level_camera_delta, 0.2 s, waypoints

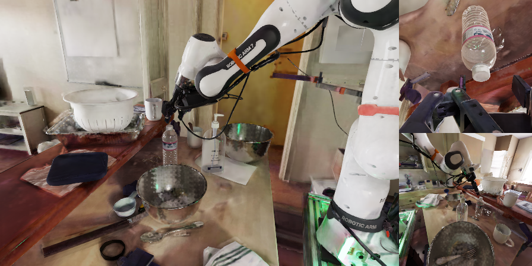R -94 292 853, -31 89 34, -75 -1 -66, 61. Camera 528, 1 38 93, 100 -3 0

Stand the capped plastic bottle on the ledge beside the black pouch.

R495499506501500500499
